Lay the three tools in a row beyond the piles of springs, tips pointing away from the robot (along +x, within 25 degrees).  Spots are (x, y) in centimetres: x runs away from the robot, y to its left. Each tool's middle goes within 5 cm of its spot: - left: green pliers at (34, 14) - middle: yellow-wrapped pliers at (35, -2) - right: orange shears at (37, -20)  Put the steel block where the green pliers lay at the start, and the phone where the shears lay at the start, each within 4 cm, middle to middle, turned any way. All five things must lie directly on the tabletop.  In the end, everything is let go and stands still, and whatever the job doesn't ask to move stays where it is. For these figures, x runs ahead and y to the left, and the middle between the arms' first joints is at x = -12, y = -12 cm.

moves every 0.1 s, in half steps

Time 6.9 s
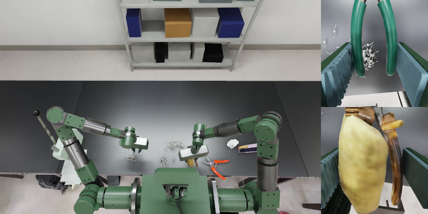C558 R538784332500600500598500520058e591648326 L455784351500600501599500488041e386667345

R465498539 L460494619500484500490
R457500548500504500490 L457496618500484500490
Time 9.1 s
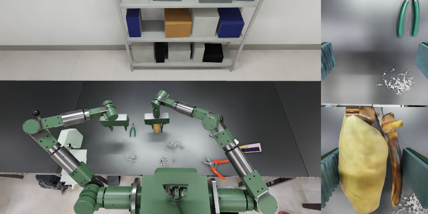C558 R488792389501600500600499504058e558695352 L424771376500600500600500501085e358676333

R494546502e504544520 L403434480
R497536499 L412440483
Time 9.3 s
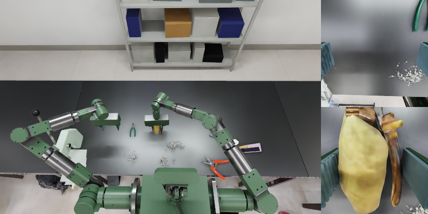C558 R488797389500600500600500504058e558699354 L414764374499600500600501501087e350677325

R499524498 L435456488
R500518500 L457470491
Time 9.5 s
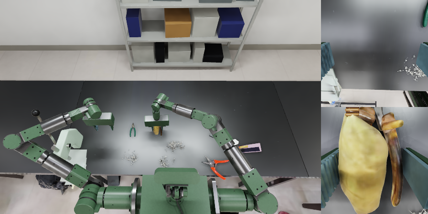C558 R488798389500600500600500504058e558701354 L408760372500600500600500501087e345679320

R500508500500500500520 L480486496
R500502500500500500520e510516509 L496496501
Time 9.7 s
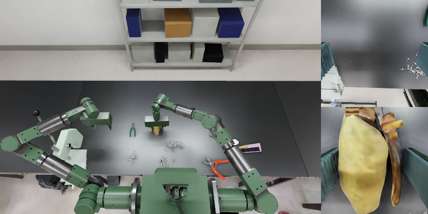C558 R488799389500600500600500504070e559701355 L406759372500600500600500502087e344679318

R500500500500500500514e510514509
hold
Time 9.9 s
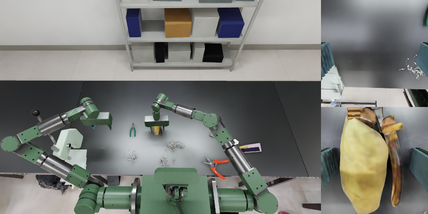C558 R488799389500600500600500504077e559703355 L406759372500600500600500502087e344679318

hold
hold
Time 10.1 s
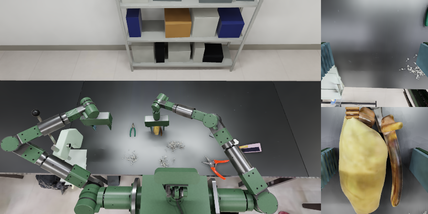C558 R488799389500600500600500504077e559703355 L406759372500600500600500502087e344679318

hold
hold
R500482500
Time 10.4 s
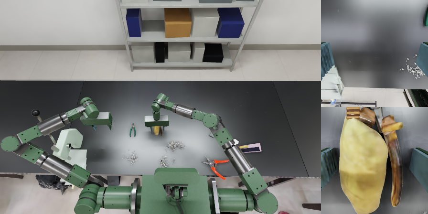C558 R488799389500600500600500504077e559703355 L406759372500600500600500502087e344679318

R500464500
R503438497
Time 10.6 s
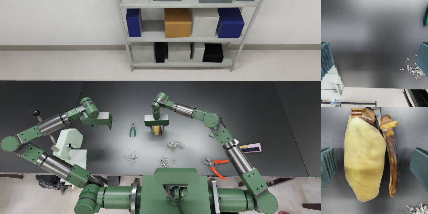C558 R488794389501600500600499504077e560699355 L406759372500600500600500502087e344679318

R508416493500496500500
R542422469500490500495e562438502
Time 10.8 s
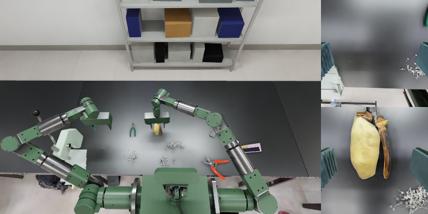C558 R489787388500600500600500505077e561695354 L406759372500600500600500502087e344679318

R572436444500488500495e597428507
R588462430501486502492
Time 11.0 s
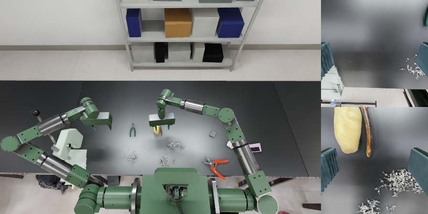C558 R496780382501600499600499510073e571688355 L406759372500600500600500502087e344679318

R596488428503484501493
R603496423502482499490
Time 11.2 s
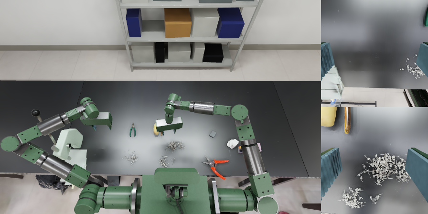C558 R509779371500600500598500518065e585680354 L406759372500600500600500502087e344679318

R599496424500480500492
R599498424500478500490
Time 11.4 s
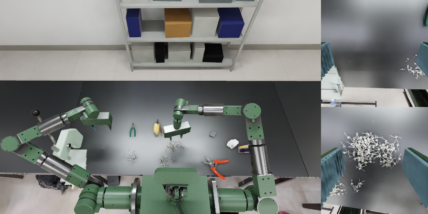C558 R520779362501600500597500525058e596675353 L406759372500600500600500502087e344679318

R601498424500480500491
R599498424500480500489
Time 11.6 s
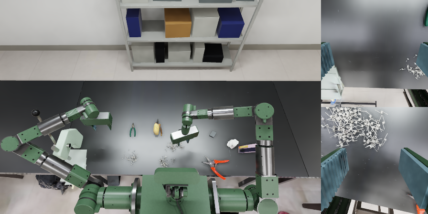C558 R531779354501600500594500533051e605671350 L406759372500600500600500502087e344679318

R597498425500478500491
R598498423501478502500
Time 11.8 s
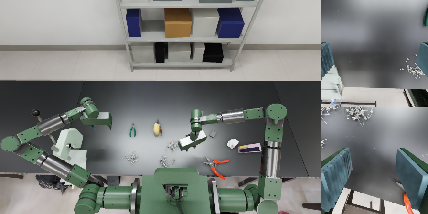C558 R541779345501600499591500541046e615668347 L406759372500600500600500502087e344679318

R598498423501480502500
R598498423500480500500
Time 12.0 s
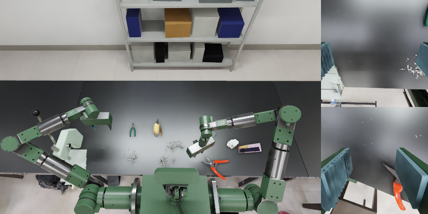C558 R552779337500600500588500548046e624666343 L406759372500600500600500502087e344679318

R598498423500482500500
R595504426501484502500
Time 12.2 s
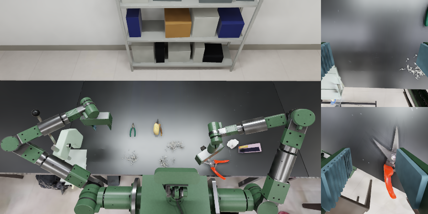C558 R560779330500600499585500553046e631665340 L406759372500600500600500502087e344679318

R597512423500484500500
R573534442500488500500e545496472
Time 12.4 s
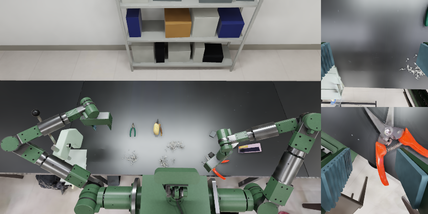C558 R572781320500600500581500559046e641665335 L406759372500600500600500502087e344679318

R554556459501492502500e511504496
R530552477
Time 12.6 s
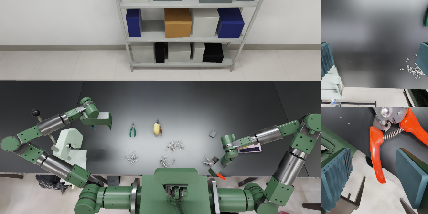C558 R577787317500600500580500560046e642665334 L406759372500600500600500502087e344679318

R511542490
R501524497
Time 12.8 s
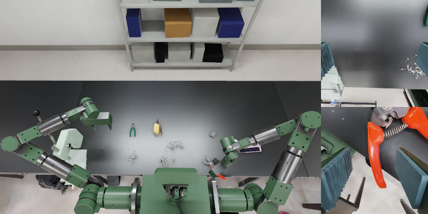C558 R578791316499600500580500561046e640666337 L406759372500600500600500502087e344679318

R499506498
hold
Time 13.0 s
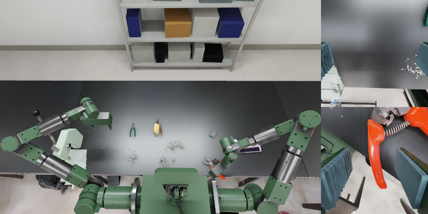C558 R578791316500600500579500561046e639667337 L406759372500600500600500502087e344679318

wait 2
R502514499
R505530496
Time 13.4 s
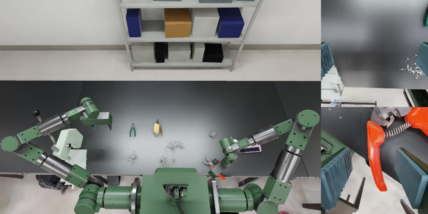C558 R578793316499600500580500561046e638667339 L406759372500600500600500502087e344679318

R503534497
R501532497
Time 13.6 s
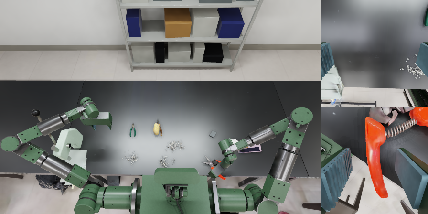C558 R578796316499600500580500561046e636669341 L406759372500600500600500502087e344679318

R499524498
R500518500e475502513
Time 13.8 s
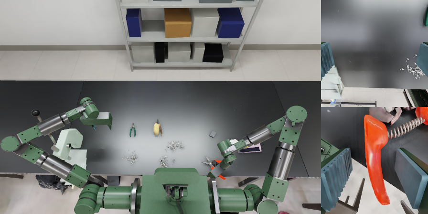C558 R578799316499600500579501561045e633670343 L406759372500600500600500502087e344679318

R500510500500500500460e483496506
R500502500500500500460
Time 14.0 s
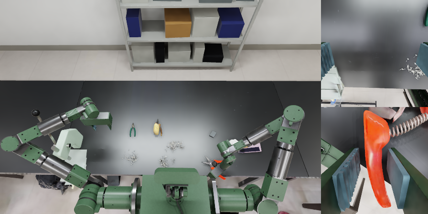C558 R578800315500600500579501561022e632670344 L406759372500600500600500502087e344679318

R500500500500500500472
R500500500500500500485
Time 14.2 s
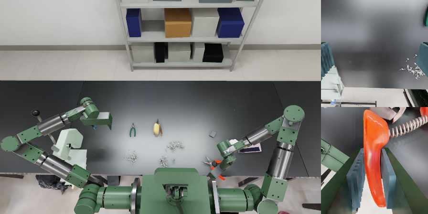C558 R578800315500600500579501561016e632670344 L406759372500600500600500502087e344679318

R500500500500500500485
R500500500500500500485
R500484500
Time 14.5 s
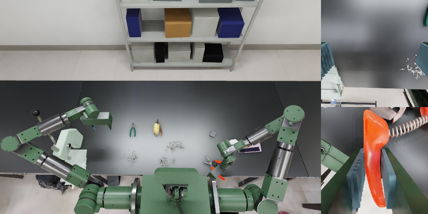C558 R578800315500600500579501561016e632669343 L406759372500600500600500502087e344679318

R500470500
R498450501
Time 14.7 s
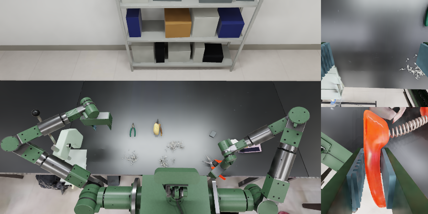C558 R578796315500600499579500561016e635667340 L406759372500600500600500502087e344679318

R500436500
R501446502
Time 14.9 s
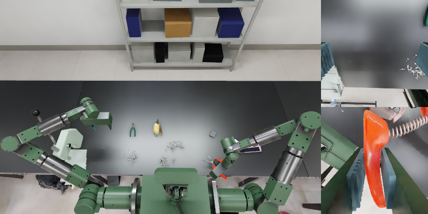C558 R578789315500600499579500561016e640664334 L406759372500600500600500502087e344679318

R499458503
R500480500
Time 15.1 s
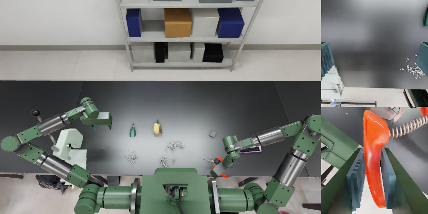C558 R578786315500600500579500561016e643663331 L406759372500600500600500502087e344679318

R501496502
hold
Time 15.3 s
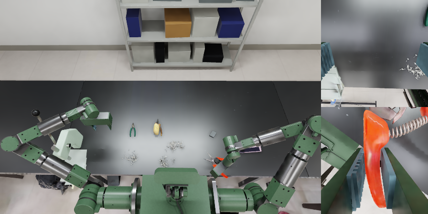C558 R578785315500600500579500561016e643662331 L406759372500600500600500502087e344679318

Re493494498
R490500514500502500490
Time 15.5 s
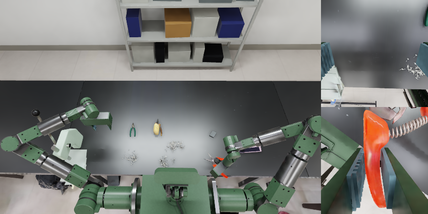C558 R578785316499600500580501560016e643662331 L406759372500600500600500502087e344679318

R480498528500504500490
R464498550500508500490
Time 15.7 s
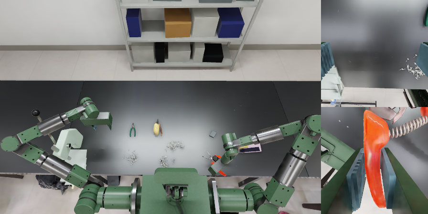C558 R576785319499600500580500559016e642662331 L406759372500600500600500502087e344679318

R451498569499514498490
R436498587500520500490
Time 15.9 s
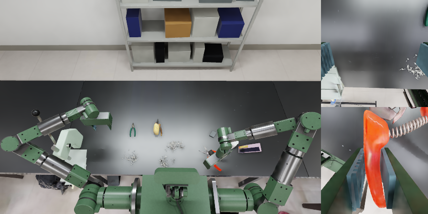C558 R569784329500600500585500553016e637664336 L406759372500600500600500502087e344679318

R431498595500524500490
R431498601500528500490
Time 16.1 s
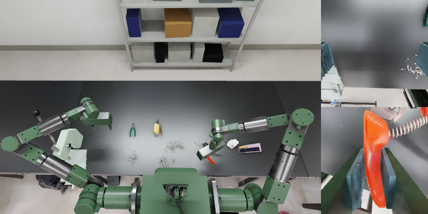C558 R562784340500600500590500545016e631665340 L406759372500600500600500502087e344679318

R428498600500530500490
R428498600500530500490
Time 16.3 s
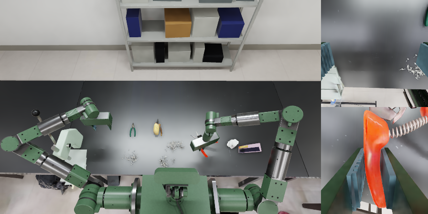C558 R554784351500600501594500534016e625667344 L406759372500600500600500502087e344679318

R428500600500530500490
R428498600500532500490
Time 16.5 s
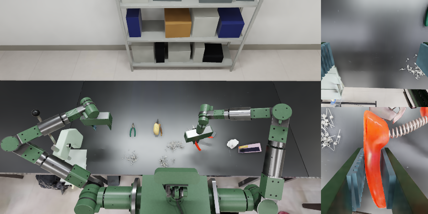C558 R546783362500600501598500522016e618670348 L406759372500600500600500502087e344679318

R429498602500532500490
R426498601500528500490
